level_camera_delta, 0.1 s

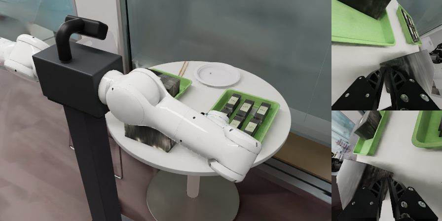R 55 868 982, -41 67 62, 80 59 -12, 0. L -165 866 1107, 73 68 -3, 52 -58 -63, 0. Camera 922, -1 60 80, 100 1 0

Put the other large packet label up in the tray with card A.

R489498500500499500500 L505499491499500500500
